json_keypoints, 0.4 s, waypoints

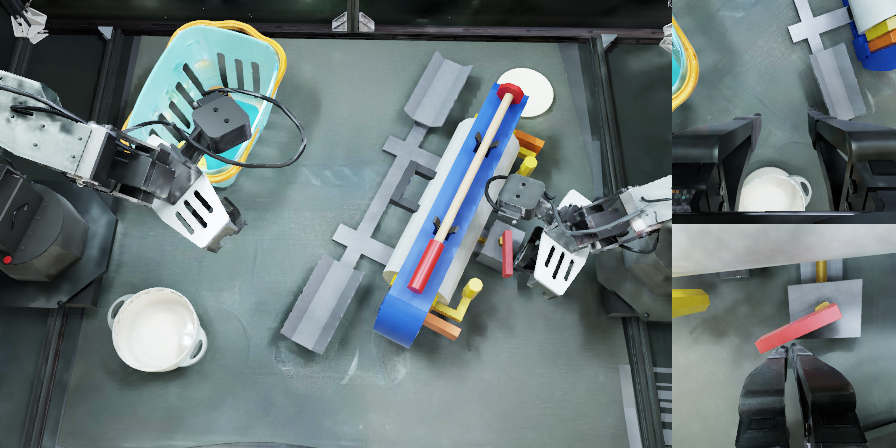R -30 -243 60, 1 33 -94, 86 -48 -15, 0. L -21 156 206, 12 -37 -92, -73 -66 17, 35. Camera -280 9 855, 36 2 -93, 2 -100 -1
{"right": {"points": [-31.9, -281.7, 173.8, -39.0, -237.7, 61.9, -21.7, -247.3, 58.8]}, "left": {"points": [-36.2, 200.8, 316.7, -41.2, 138.3, 210.7, -1.2, 174.6, 201.6]}}

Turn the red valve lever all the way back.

{"right": {"points": [-33.1, -263.1, 178.0, -39.4, -214.4, 68.0, -22.7, -224.7, 64.3]}, "left": {"points": [-36.1, 200.8, 316.8, -41.1, 138.3, 210.9, -1.0, 174.7, 201.8]}}
